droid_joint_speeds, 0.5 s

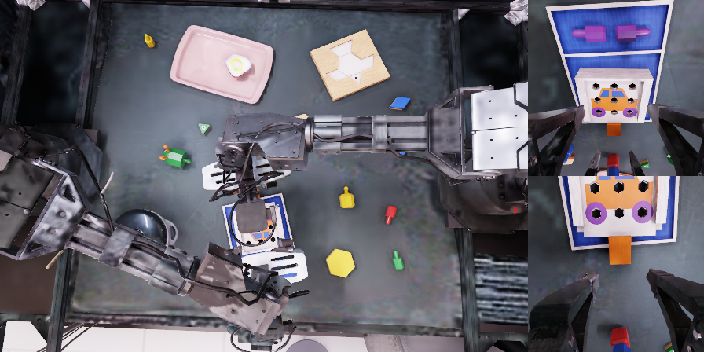R joints -2 35 -21 14 79 -107, -26 34 66, -25 -6 -97, -20 98 -1, 47. L joints -23 35 -19 12 83 51, -144 12 76, 26 5 -97, -21 98 0, 69. Camera -104 4 708, 15 1 -99, 4 -100 0

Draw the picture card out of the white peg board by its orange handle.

[0.02, 0.05, 0.14, 0.01, -0.19, -0.03, 0.30, 0.00, 0.00, 0.00, 0.00, 0.00, 0.00, 0.00]
